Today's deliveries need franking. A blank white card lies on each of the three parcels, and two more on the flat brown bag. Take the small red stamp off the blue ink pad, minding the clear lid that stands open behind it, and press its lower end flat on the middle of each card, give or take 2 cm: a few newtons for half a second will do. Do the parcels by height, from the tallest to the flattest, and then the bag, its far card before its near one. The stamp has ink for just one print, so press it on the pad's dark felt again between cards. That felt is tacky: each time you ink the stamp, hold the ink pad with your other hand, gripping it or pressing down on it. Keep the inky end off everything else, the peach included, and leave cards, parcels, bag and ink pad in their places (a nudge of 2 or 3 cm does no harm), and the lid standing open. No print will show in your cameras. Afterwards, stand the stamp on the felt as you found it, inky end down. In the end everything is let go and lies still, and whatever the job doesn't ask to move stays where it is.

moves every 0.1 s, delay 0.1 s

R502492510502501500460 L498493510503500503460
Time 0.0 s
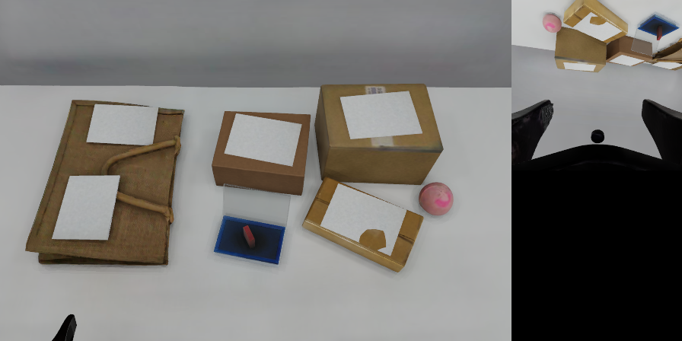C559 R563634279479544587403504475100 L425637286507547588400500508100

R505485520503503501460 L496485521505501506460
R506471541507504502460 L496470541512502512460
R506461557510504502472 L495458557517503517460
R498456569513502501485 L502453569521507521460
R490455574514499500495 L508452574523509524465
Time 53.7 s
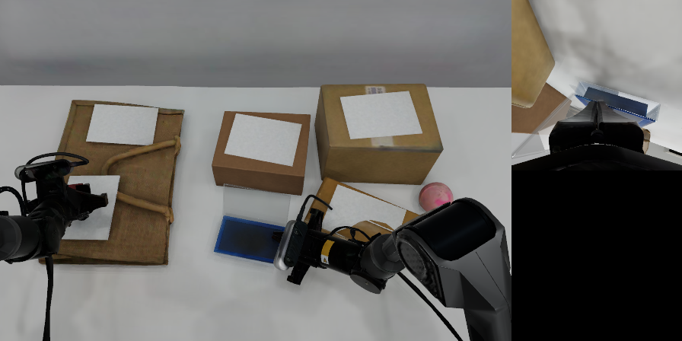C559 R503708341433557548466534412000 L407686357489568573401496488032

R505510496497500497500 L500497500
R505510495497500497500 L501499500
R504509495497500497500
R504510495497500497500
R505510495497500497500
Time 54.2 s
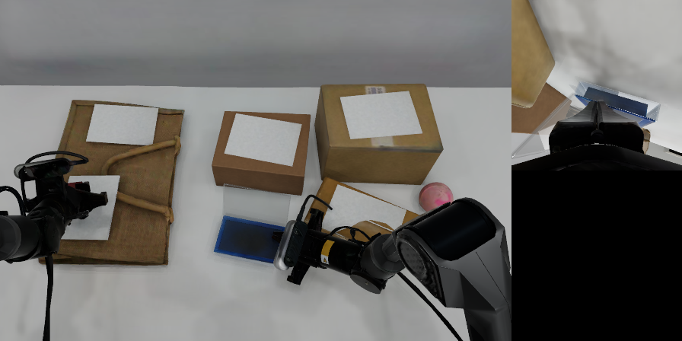C559 R503708341433557548466534412000 L407685358488567574401496488032

R505510495497500497500
R504510495497500497500 L499511499498500500490
R504510495497500497500 L499522499495500499490
R505510495497500497500 L499528499494500499490
R505510496497500497500 L499530498493499499490
R505510496497500497500 L499527494492499499490
R504510495497500497500 L499525491492500499490
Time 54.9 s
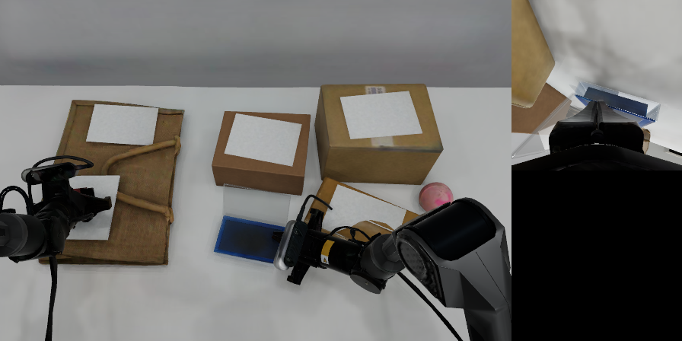C559 R503708341433557548466534412000 L407692357489571570401496488032

R504510495497500497500 L501525487491500498490
R505510495497500497500 L502528482488500498490
R505510496497500497500 L502526482489500498490
R504510495497500497500 L502526483489500498490
R504510495497500497500 L502525483490500498490
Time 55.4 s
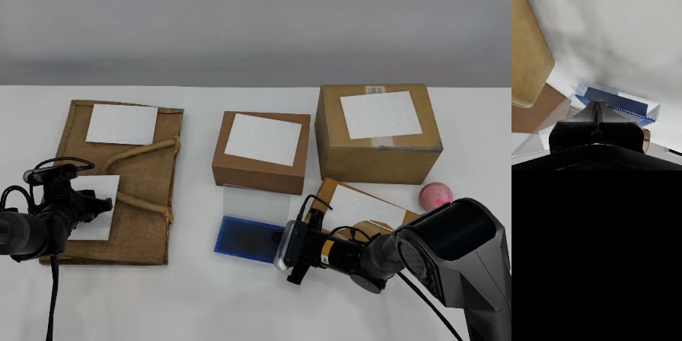C559 R503708341433557548466534412000 L407693357489572569401496488032

R505510495497500497500 L502525483490500498490
R505510496497500497500 L502525483490500498490
R505510496497500497500 L502525483489500498490
R504510495497500497500 L501522485491500498490
R505510495497500497500 L501519485491500498490
R505510495497500497500 L500509493496500500490
R504510495497500497500 L500498501501500501490
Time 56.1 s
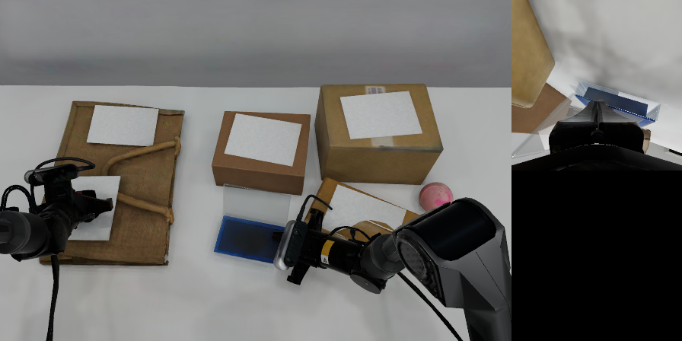C559 R503708341433557548466534412000 L407694358489572568401497488032

R504510495497500497500 L503474504507502502490
R505510495497500497500 L506450507513503503490
R505510496497501497500 L527437511517511503490
R505510495497500497500 L546430518521518503490
R505510495497500497500 L565443516519524503490
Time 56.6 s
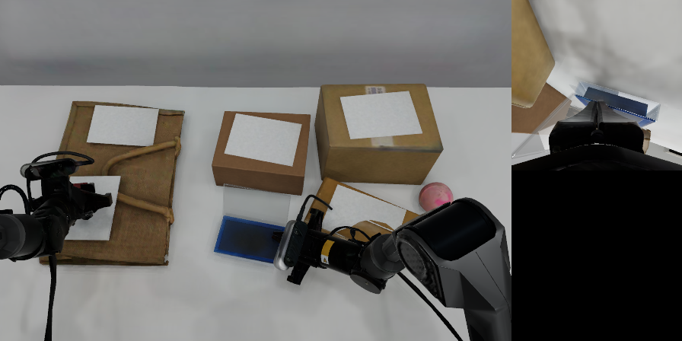C559 R503708341433557548466534412000 L411684359492566574400495494032

R505510495497500497500 L576453513517527502490
R504510495497500497500 L583466506513529501490
R504510495497500497500 L585474500511530499490
R505510495497500497500 L586481494509530499490
R505509496497501497500 L586486490507529498490
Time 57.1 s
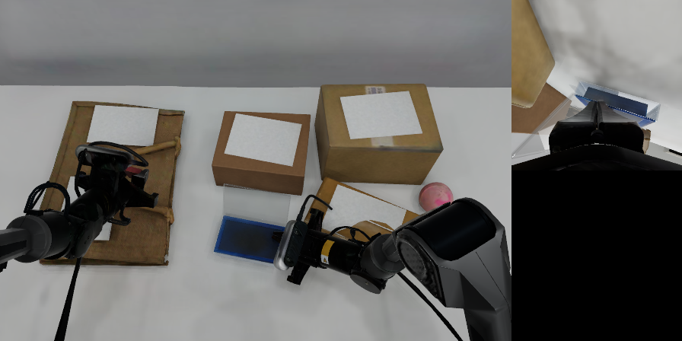C559 R503708341433557548466534412000 L441675360521557579405491531032

R505510496497500497500 L584496485504528498490
R505510495497500497500 L582503481502527498490
R504510495497500497500 L578512477500526498490
R504510495497500497500 L575518474498524498490
R505510495497500497500 L565526474496520499490
